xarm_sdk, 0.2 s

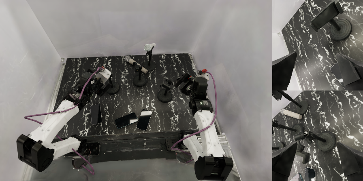R 296 -309 228, 90 -6 -43, -29 -82 -50, 91. L 335 200 231, 85 -16 -50, -44 -73 -52, 91. Camera -173 -9 928, 53 -3 -85, -5 -100 0
right.set_servo_cartesian([296.1, -309.2, 227.7, -130.8, -49.1, -60.5])
right.set_gripper_position(850)
left.set_servo_cartesian([334.5, 200.5, 231.2, -133.5, -44.0, -67.1])
left.set_gripper_position(850)

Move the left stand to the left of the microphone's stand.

left.set_servo_cartesian([340.0, 189.5, 246.1, -126.0, -32.6, -78.9])
